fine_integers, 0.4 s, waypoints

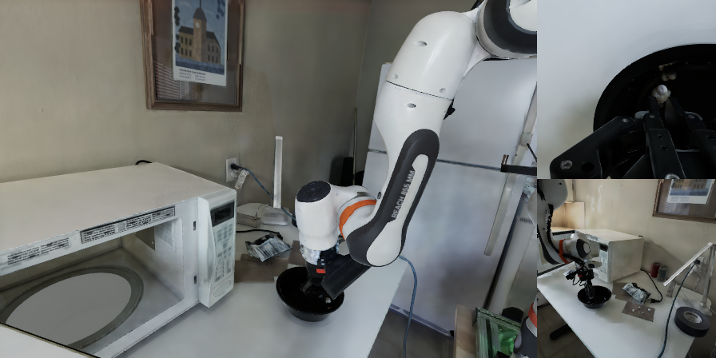R 416 -11 38, -2 -35 -94, 31 89 -34, 14. Camera 197 563 522, 58 -77 -27, -79 -61 6
41575,-1133,3793,4911,30148,-5476,1376

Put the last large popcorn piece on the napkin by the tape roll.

41310,-1080,4189,4895,30208,-5375,1401
